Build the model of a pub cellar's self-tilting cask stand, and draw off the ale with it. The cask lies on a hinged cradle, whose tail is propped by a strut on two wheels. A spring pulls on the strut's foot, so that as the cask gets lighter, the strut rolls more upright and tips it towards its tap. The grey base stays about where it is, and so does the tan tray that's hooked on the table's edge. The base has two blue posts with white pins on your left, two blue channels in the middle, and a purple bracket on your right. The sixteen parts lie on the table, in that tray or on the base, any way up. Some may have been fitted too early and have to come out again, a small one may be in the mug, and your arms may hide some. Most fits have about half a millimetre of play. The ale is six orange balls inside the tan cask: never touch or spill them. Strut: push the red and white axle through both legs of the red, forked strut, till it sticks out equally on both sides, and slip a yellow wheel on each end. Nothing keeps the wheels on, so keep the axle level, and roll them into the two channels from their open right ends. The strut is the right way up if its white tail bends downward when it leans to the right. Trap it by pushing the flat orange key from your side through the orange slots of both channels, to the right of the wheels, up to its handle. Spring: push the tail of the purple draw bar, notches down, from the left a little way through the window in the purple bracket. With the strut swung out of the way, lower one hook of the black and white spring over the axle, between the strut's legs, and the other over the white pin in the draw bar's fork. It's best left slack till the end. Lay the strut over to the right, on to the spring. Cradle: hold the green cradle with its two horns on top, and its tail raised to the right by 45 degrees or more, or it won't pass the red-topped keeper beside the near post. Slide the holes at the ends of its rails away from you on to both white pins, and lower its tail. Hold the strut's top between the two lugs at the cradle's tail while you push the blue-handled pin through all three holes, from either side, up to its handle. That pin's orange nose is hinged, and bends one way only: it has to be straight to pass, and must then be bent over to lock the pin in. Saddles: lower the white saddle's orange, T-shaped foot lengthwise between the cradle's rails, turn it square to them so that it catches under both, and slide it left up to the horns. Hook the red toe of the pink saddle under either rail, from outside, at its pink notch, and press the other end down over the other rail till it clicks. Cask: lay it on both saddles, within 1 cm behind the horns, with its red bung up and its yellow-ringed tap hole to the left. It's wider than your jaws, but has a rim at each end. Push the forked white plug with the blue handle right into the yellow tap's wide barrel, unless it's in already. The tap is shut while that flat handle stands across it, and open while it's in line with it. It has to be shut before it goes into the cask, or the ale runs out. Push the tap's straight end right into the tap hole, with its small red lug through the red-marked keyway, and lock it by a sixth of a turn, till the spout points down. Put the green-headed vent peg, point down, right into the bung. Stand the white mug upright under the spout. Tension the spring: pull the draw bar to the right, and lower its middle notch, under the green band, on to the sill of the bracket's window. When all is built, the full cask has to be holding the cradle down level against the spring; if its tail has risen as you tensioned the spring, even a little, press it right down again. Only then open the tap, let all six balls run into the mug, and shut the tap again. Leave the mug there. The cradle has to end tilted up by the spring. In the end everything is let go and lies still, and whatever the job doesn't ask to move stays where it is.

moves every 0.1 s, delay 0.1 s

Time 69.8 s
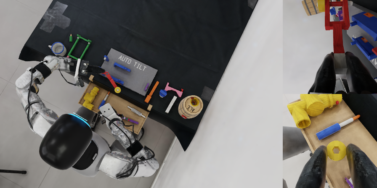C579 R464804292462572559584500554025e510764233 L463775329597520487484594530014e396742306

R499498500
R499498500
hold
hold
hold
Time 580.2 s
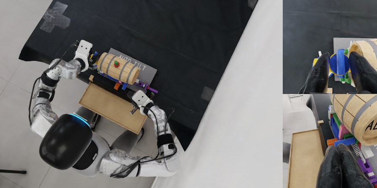C579 R489774306432542560566500575000e528739236 L455767349539568562589489456027e405755302

L503501498
L503500498
L502500499
hold
hold
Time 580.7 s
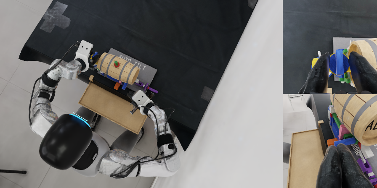C579 R489774306432542560566500575000e528739236 L455768348539568562589489456027e405756302

hold
hold
L501502499
L501504499
L501505499
L500506500
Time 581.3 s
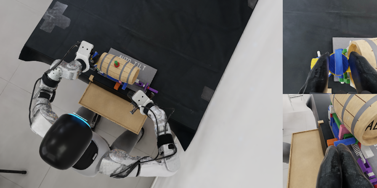C579 R489774306432542560566500575000e528739236 L456768348539568562589489455027e406756301

L501505500
L501504500500501500473
L501502499499501500473
L499502500500500501487
L499502499499500501493
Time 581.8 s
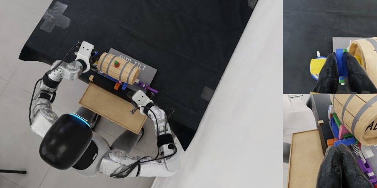C579 R489774306432542560566500575000e528739236 L456769348540567562589489455009e405756301

L499502500500500501493
L499501499499500500493
L499501500
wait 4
L500500499501506500493
L501500499501512499493
L502500499502516499493
L502500499502517499493
L502500499502517499493
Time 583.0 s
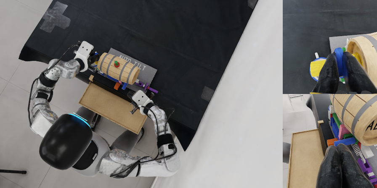C579 R489774306432542560566500575000e528739236 L456769348550566556580489441008e402754301

L502500499502517499493
L502500499502516499493
L502500499502515499493
L502500499502514499493
L502500499502514499493
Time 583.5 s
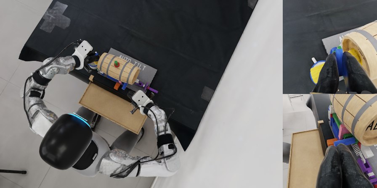C579 R489774306432542560566500575000e528739236 L457769347563564544564489424008e396748302

L502500499502515499493
L502500499501515499493
L502500499501514499493
L501500499501514499493
L501500498502516498493
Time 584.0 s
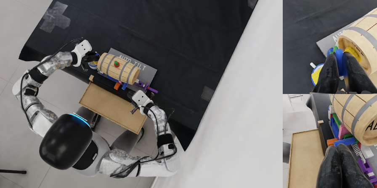C579 R489774306432542560566500575000e528739236 L458769347572562530546490412009e393743303

L501500498502517498493
L501500498503518499493
L501500498503519499493
L501500497502521499493
L500500497502521499493
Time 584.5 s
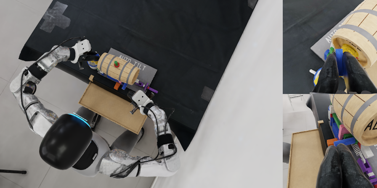C579 R489774306432542560566500575000e528739236 L458769346579560512521491403009e394740305

L500500497503522499493
L500500497503523498493
L499500497503523498493
L499500497503524498493
L498500497504524498493
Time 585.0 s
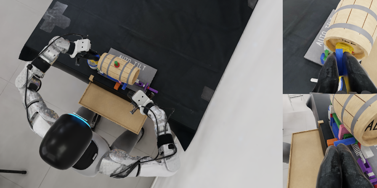C579 R489774306432542560566500575000e528739236 L458769344581558487488494401009e400739310

L498501497503524499493
L497501497504523499493
L497501497503523499493
L497501498503516499493
L497501499502508500493
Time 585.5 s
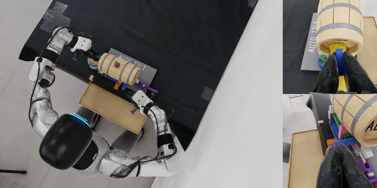C579 R489774306432542560566500575000e528739236 L458769343574557463457497410009e410738315

L498500499501502500515
L499500499501501500515
L500499500501501500511
L501496501
L501497501
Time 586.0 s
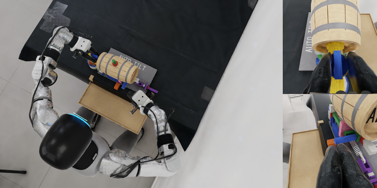C579 R489774306432542560566500575000e528739236 L457770343573557462456498410022e413737316

L501498500
L499497502500500499519
L497497503500500499519
L495497503500500500511
L494498503
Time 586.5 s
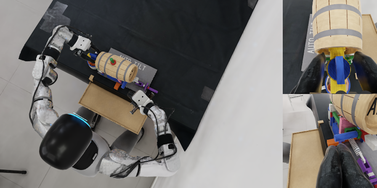C579 R489774306432542560566500575000e528739236 L457769343573557463455499411040e413736316

L494498502
L495499502
L497500501
L498501501
L498501501
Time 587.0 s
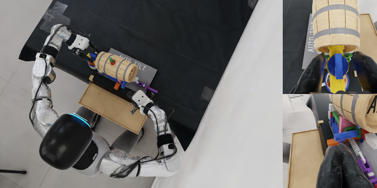C579 R489774306432542560566500575000e528739236 L456768344573557462454499411040e413734317

L498501501
L499500502
L499500501
hold
hold
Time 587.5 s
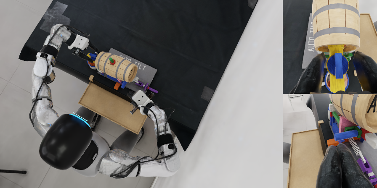C579 R489774306432542560566500575000e528739236 L456768344573557462455499411040e414733317

hold
hold
hold
hold
hold
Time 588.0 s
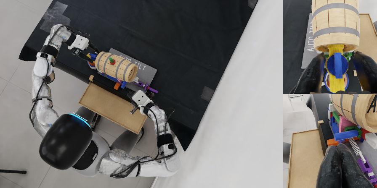C579 R489774306432542560566500575000e528739236 L455768344573557462455499411040e414733317

hold
L500502501
L500504501499499499500
L500506501
L502507500
L501506500498500499461
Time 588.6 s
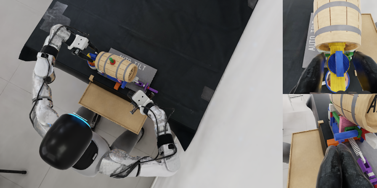C579 R489774306432542560566500575000e528739236 L455769344574556463456499410040e414734317

L500504500498500500461
L500502500499501500475
L501502499499501500493
L501502499499501500493
L501502500499501500493
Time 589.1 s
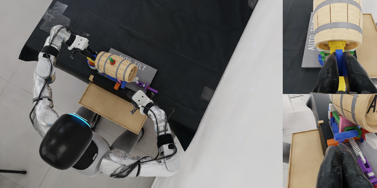C579 R489774306432542560566500575000e528739236 L455770344575556463457499410008e415734317

hold
hold
hold
hold
hold
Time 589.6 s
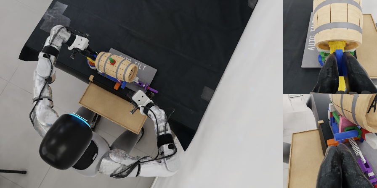C579 R489774306432542560566500575000e528739236 L455770344575556463457499410008e413733316

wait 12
L500501501498492501493
L501501501496484502493
L501500501495479504493
L502500502494478504493
L502500503494478504493
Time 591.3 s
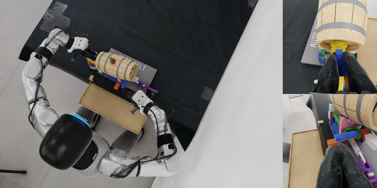C579 R489774306432542560566500575000e528739236 L456770344579557476475493403008e405729315

L501501504494477503493
L501501504494476503493
L500501504494476503493
L500501504494477503493
L500501504494478503493
